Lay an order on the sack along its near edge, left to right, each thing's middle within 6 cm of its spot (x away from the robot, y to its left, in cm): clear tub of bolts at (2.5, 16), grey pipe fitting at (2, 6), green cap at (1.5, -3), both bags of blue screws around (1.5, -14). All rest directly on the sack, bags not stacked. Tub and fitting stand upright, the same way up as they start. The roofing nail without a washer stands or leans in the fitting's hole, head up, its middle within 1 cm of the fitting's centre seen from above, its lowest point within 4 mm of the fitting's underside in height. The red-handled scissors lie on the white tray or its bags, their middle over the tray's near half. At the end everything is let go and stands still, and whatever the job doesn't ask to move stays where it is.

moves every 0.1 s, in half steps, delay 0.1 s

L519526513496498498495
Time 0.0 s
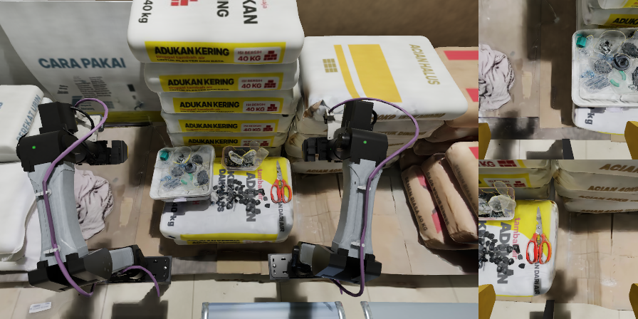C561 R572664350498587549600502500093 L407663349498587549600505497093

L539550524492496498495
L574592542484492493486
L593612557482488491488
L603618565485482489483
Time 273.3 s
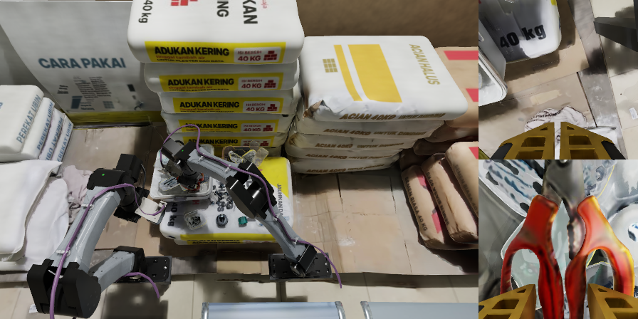C561 R461736364489599511537494593036 L430710318501600500459501409000

hold
hold
hold
hold
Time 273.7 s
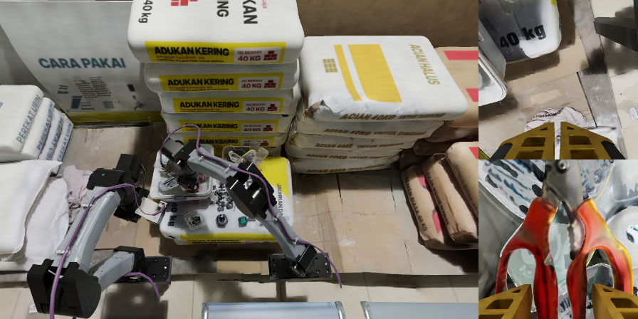C561 R460736364489599511537494593038 L430710318501600500459501409000

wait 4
R498478502502500504500
R496454504506500508500
R496436504507500510500
R496418504509500512500
R504396498509500514500
R510372493511500517500
R527360489509504522500
R543362486505510524500
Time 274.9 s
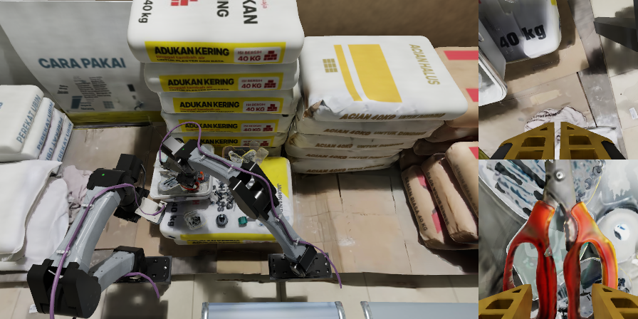C561 R460730365485598514537492592038 L430710318501600500459501409000

R583378474501518526500
R620392468497526528500
R648410459497530528500
R644412463504532532500
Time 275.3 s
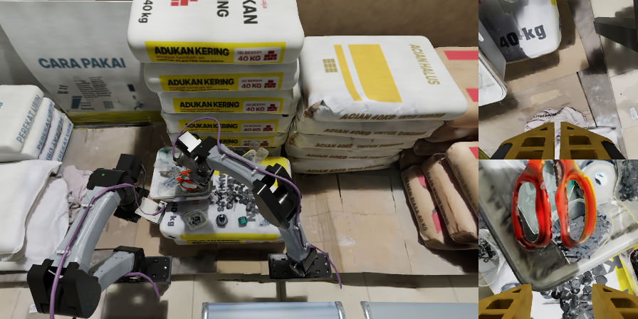C561 R473719360483598514543495590038 L430710318501600500459501409000

R634420463508530534500
R626430462508528532500
R593442473509520528500
R565452481509514524500
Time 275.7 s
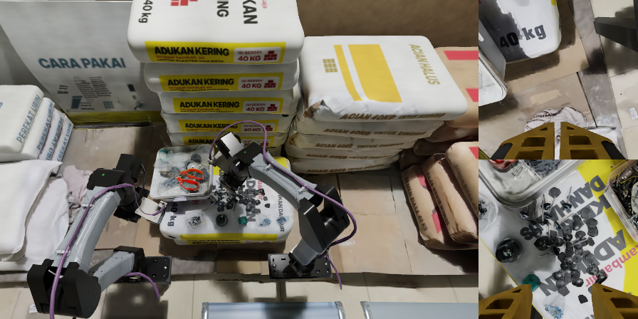C561 R502711352478596517559499581038 L430710318501600500459501409000

R527464487507506520500
R504474490505500516500
R494476496505498514500
R492476496505498514500
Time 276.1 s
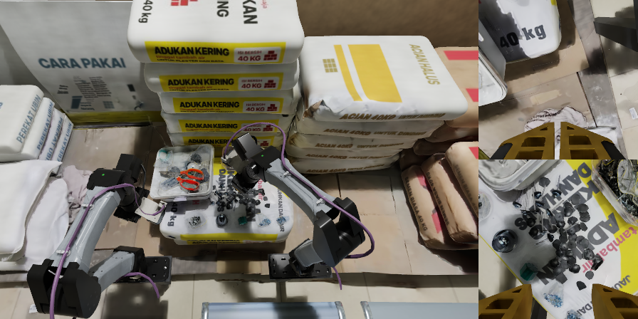C561 R511708350475595520565501576038 L430710318501600500459501409000

R494476498507498514500
R494476498507498514500
R494476498507498514500
R494474500507498514500
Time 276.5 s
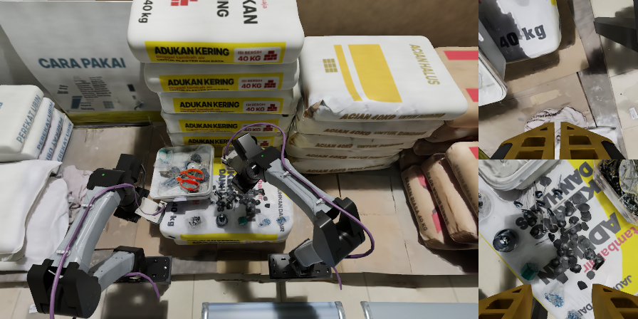C561 R511708350475595519565502576038 L430710318501600500459501409000

R492472500507498514500
R494472500507498514500
R494472500507498514500
R494472500507498512500
R494472500507498512500
R494472500507498512500
R494472500507498512500
R494472500507498512500
R494472500507498512500
R494474500507498512500
R496480502507498510500
R496492502504498506500
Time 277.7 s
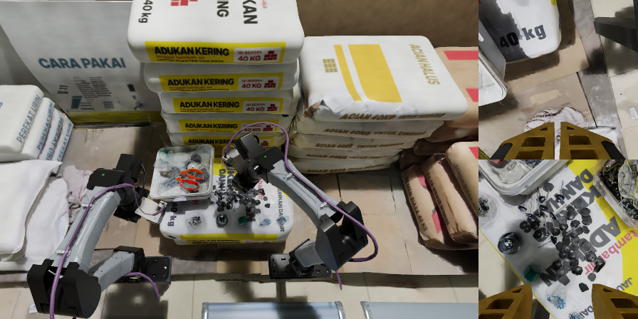C561 R511705350471593521565503576038 L430710318501600500459501409000

hold
R498504500
R498504500
R498504500
R498504500
R498504502 L500500500500500500540
R498504502 L500500500500500500540
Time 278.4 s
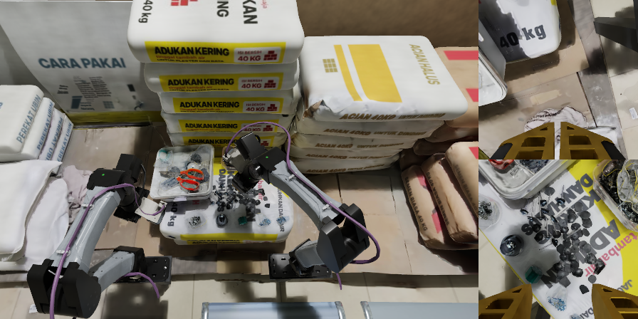C561 R511705350470593522565503576038 L430710318501600500459501409007

L500500500500500500525
hold
hold
hold
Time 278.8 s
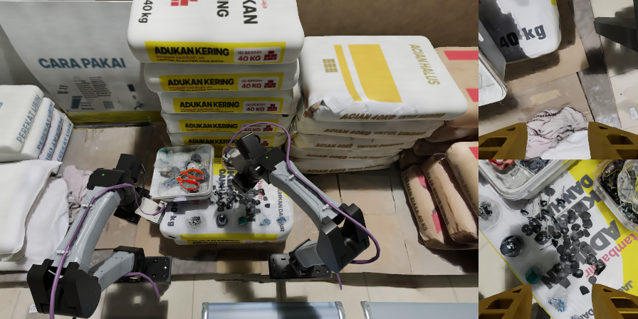C561 R510705350469593522565504576038 L430710318501600500459501409039

hold
hold
hold
hold
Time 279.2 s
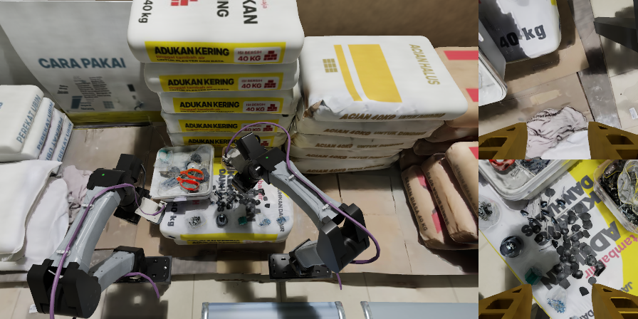C561 R510705350469592522564503577038 L430710318501600500459501409039

hold
hold
hold
hold
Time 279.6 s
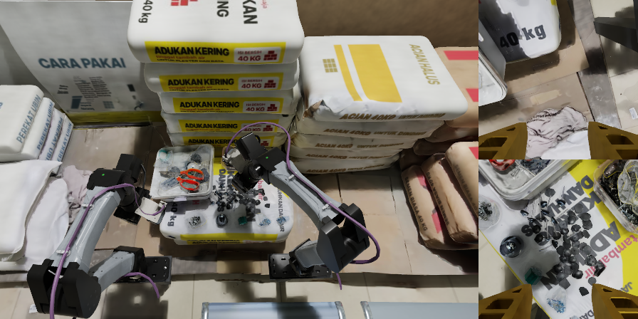C561 R510705350469592522564503577038 L430710318501600500459501409039

hold
hold
hold
hold
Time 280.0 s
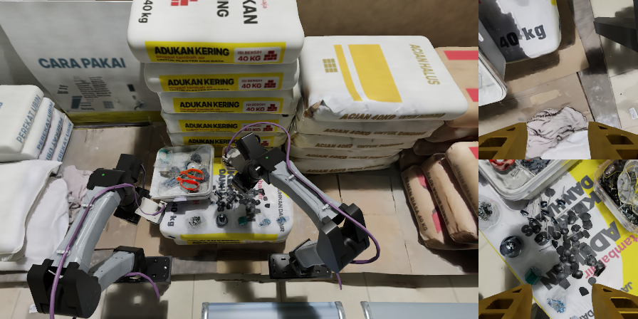C561 R510705350469592522564503577038 L430710318501600500459501409039

hold
hold
hold
hold
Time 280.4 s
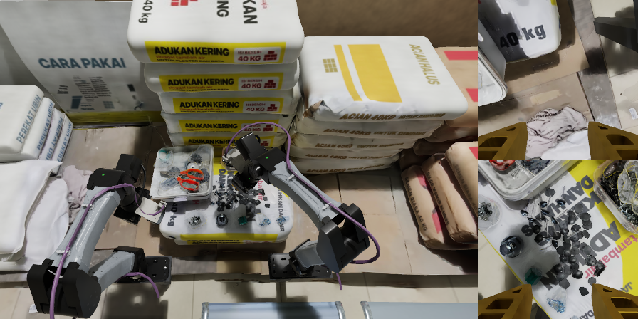C561 R510705350469592522564503577038 L430710318501600500459501409039

done
